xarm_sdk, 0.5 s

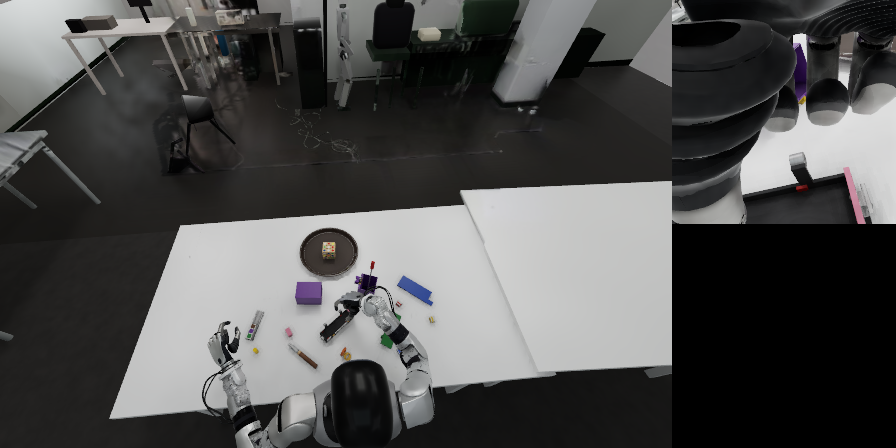R 308 11 85, -37 33 -87, -79 -61 11, 45, tips -9 -73 133, -10 -132 132, 4 -79 86, 19 -84 84, 33 -87 74. L 263 378 167, 93 -24 -29, 37 72 58, 22, tips -11 78 134, -13 113 133, -1 79 85, 14 83 83, 28 83 77. Camera -73 42 1062, 64 -2 -77, -6 -100 -2
right.set_servo_cartesian([307.8, 11.0, 84.7, 173.0, 28.6, -55.9])
right.set_gripper_position(455)
right.move_thumb(-9.4, -72.7, 133.3)
right.move_index(-10.0, -131.6, 131.8)
right.move_middle(3.8, -79.4, 86.0)
right.move_ring(18.6, -83.6, 83.8)
right.move_little(33.3, -87.4, 73.7)
left.set_servo_cartesian([262.6, 378.4, 167.0, 116.1, 49.4, 95.8])
left.set_gripper_position(213)
left.move_thumb(-11.1, 78.1, 133.9)
left.move_index(-13.1, 113.0, 133.2)
left.move_middle(-1.0, 79.2, 85.1)
left.move_ring(13.9, 82.6, 83.2)
left.move_little(28.3, 82.8, 76.7)

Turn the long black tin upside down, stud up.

right.set_servo_cartesian([298.6, 25.4, 70.7, 178.4, 8.1, -52.7])
right.set_gripper_position(635)
right.move_thumb(-11.4, -66.6, 134.3)
right.move_index(-11.9, -140.0, 130.8)
left.set_servo_cartesian([262.7, 378.4, 166.9, 116.1, 49.4, 95.8])
left.set_gripper_position(207)
